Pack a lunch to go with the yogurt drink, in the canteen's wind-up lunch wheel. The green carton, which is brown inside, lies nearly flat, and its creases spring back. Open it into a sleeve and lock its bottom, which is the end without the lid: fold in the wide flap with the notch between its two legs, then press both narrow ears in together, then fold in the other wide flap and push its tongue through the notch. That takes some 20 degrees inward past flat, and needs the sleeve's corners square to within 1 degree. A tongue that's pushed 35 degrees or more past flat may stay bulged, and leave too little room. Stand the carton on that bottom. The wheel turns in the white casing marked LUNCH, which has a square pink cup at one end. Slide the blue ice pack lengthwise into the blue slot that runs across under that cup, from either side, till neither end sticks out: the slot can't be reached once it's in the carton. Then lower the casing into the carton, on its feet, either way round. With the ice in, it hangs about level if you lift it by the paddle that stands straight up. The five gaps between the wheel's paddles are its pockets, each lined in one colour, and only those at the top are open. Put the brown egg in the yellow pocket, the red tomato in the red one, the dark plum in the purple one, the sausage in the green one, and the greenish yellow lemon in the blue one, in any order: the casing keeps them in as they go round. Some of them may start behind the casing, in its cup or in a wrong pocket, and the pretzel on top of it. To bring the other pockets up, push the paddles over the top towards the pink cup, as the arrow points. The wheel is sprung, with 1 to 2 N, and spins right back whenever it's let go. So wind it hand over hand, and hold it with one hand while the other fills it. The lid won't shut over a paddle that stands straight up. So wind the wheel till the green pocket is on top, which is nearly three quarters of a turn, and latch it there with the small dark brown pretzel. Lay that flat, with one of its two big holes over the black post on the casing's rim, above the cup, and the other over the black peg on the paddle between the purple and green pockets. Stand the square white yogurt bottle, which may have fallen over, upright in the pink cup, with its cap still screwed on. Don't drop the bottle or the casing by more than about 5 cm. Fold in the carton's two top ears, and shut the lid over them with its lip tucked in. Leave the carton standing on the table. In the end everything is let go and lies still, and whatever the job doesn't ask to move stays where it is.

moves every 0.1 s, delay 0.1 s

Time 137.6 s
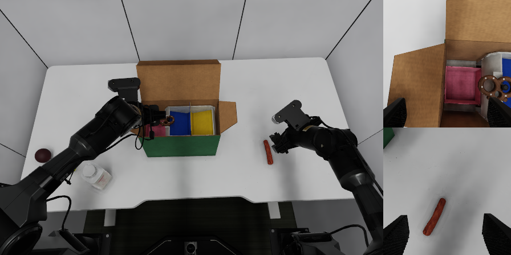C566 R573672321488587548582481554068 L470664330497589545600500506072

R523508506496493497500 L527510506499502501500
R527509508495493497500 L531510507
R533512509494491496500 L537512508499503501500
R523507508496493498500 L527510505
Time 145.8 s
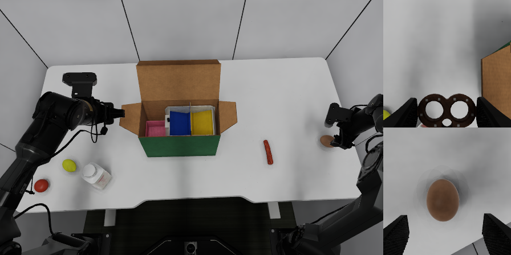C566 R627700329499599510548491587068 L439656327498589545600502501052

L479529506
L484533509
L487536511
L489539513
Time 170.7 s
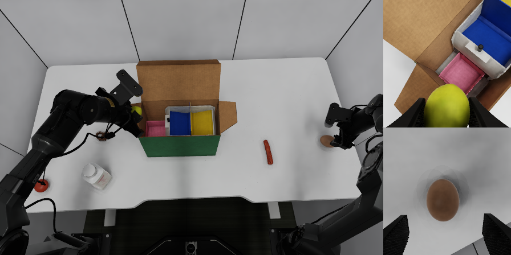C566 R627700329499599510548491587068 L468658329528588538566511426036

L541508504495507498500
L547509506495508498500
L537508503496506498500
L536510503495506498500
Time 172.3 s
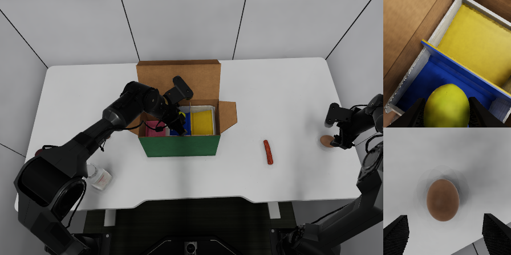C566 R627700329499599510548491587068 L494680335533592521555499416041

L504510498500501500509
L504506499
L504506498
L505506498
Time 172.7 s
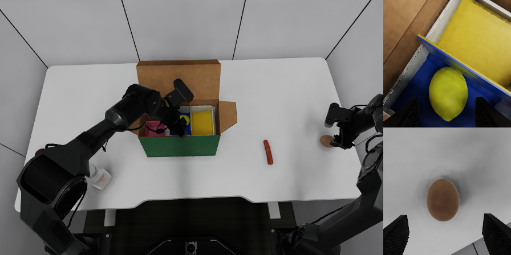C566 R627700329499599510548491587068 L494681335533592521555499417049

L505506498
L505505498
L502483496
L499462495
L501458496498496497500
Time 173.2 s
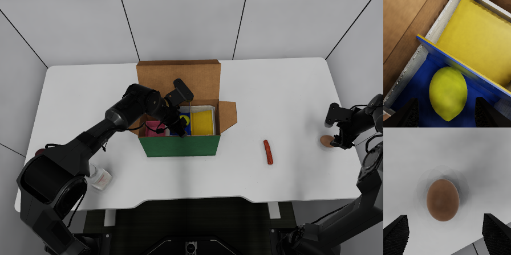C566 R627700329499599510548491587068 L494678334532592520555499416049

L503463498496490494500
L506476500494484492500
L508485501492482490500
L510487502491480489500
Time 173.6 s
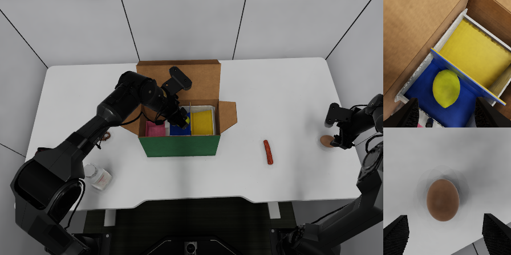C566 R627700329499599510548491587068 L495667335535591522566493425049

L511487502491480488500
L512487503491480488460
L512488503491480489460
L512489503491480489464
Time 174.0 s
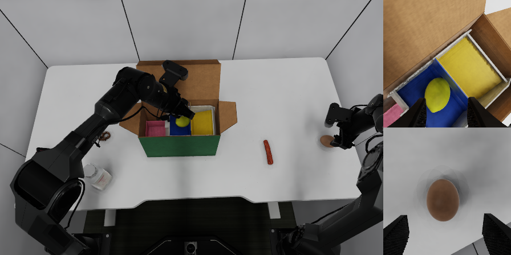C566 R627700329499599510548491587068 L498662336540589523579480443016

L512491504491480489483
L513493504491480489500
L514493505491480488500
L516497506491480488500
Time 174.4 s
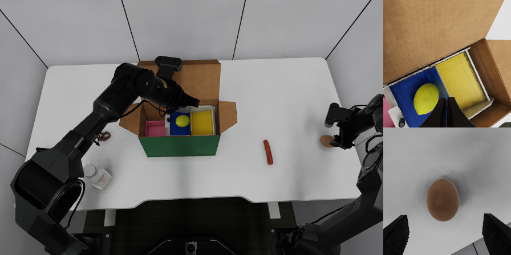C566 R627700329499599510548491587068 L499659338543587526588467465000

L519499507492481488500
L519505506493481488500
L518510505493481488500
L516514504492481488500
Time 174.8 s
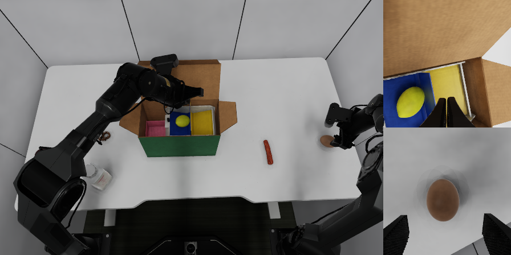C566 R627700329499599510548491587068 L503659340545584530589456488000

L514516503492480488500
L513517503492480488500
L513516503492480488500
L511511502495487491500
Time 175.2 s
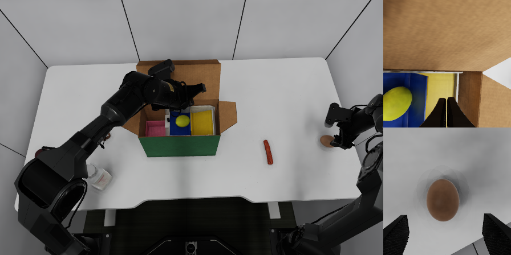C566 R627700329499599510548491587068 L505663341547582534584447513000

L510510502495489492500
L510510502496489493500
L510511501495488492500
L510513501495488492500
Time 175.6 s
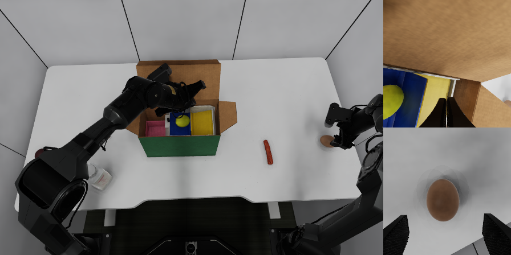C566 R627700329499599510548491587068 L506665342548580537576441527000

L508514501495489493500
L508513502495489493500
L508512501496491495500
L507509500498495497500
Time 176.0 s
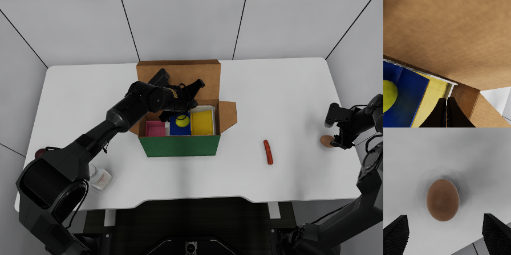C566 R627700329499599510548491587068 L507667343549578539568438539000

L506508499
L505507500
L504506500
L504506500
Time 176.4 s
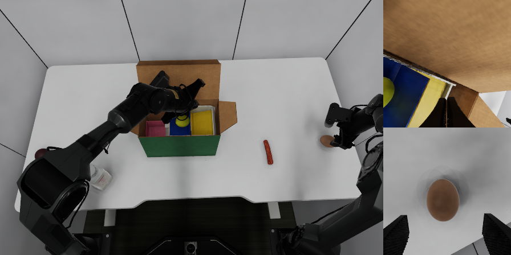C566 R627700329499599510548491587068 L508668343549578540566438542000

L504506500
L504506500
L504506500
L504506500
L504506499
L502504499
L501502499
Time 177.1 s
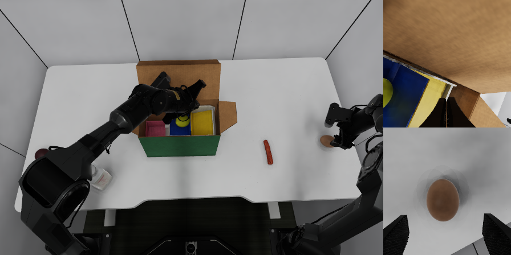C566 R627700329499599510548491587068 L509669343549578540566437541000

hold
hold
R502515500500498499500 L505508501
R504529500500496499500 L509515501
R503537500500496499500 L512521501
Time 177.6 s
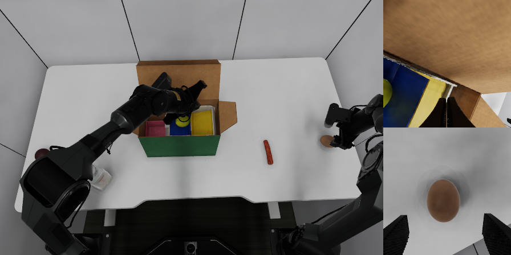C566 R628703330499600510547492588068 L510671343549578540566437541000

R502538500 L512523501
R501530500 L495514501500499502500
R500524500 L477504501501499504500
R500515500 L468500501501498505500
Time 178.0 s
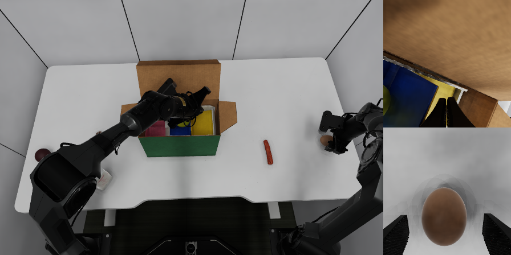C566 R628713330500600510545492589068 L511677343548578540567438541000

R500508500 L463501501501498507500
R499504499500500500468 L464506502501498508500
R499503499500500500468 L466509501500499509500
R499503499500500500481 L470511501500499509500
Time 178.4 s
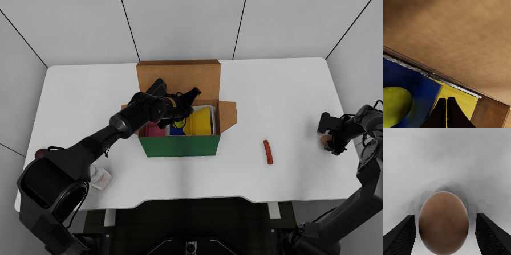C566 R628714330500600510545491589043 L502677343542580542571442541000

R499503499500500500494 L472512500499499509500
R499493498500500500494 L479508500499499507500
R499485498500500500493 L485504500499499504500
R499480498 L490501500
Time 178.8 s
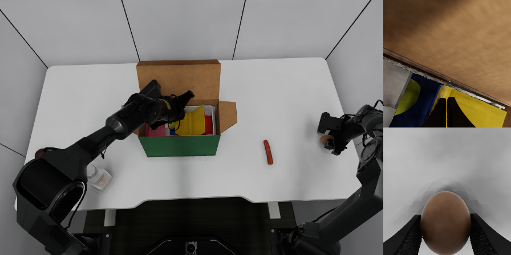C566 R628714330500600510545491589043 L497680343537583542575447540000

R499481499501500500504 L491500499
R500481500 L492500499
R501482501501501500490 L492500500
R501482501 L492500500
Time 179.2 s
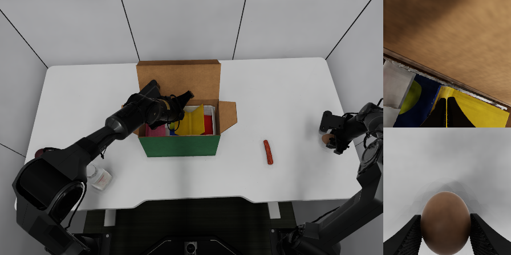C566 R628710329500600510544492589043 L497680343537583542575447540000

R501483501501500500504 L492500500
R501483500 L492500500
R501483500501500499490 L492500500
R501483501 L493501499
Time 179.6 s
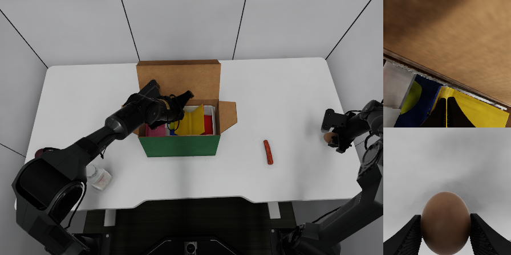C566 R628706329499600509545492589043 L496680343537583542575447540000

R501486501501501499504 L495501499
R501489501 L497501499
R501492501501500500490 L498501499
R501492502 L498501499
